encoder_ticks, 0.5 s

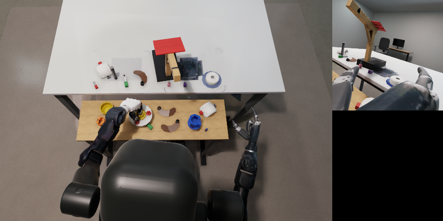R joints 8 -21 -19 -11 17 -2 1, 382 -374 146, 77 62 15, 59 -78 21, 93, tips 0 64 170, 7 166 173, -6 102 117, -26 105 118, -44 107 116. L joints -27 19 -21 -8 62 18 -63, 433 116 -13, -6 -28 -96, 98 -22 0, 43, tips -6 74 182, -5 138 187, 9 98 122, 27 101 123, 45 104 119. Camera 12 -37 1085, 37 1 -93, 4 -100 0
2143,1812,1834,1924,2246,2024,2055,93,0,64,170,7,166,173,-6,102,117,-26,105,118,-44,107,116,1739,2260,1804,1955,2756,2254,1332,43,-6,74,182,-5,138,187,9,98,122,27,101,123,45,104,119

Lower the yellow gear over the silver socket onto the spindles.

2141,1815,1836,1923,2243,2023,2053,93,0,64,170,7,166,173,-6,102,117,-26,105,118,-44,107,116,1743,2258,1800,1950,2765,2256,1335,52,-6,74,182,-5,139,187,9,98,122,27,101,123,45,104,119
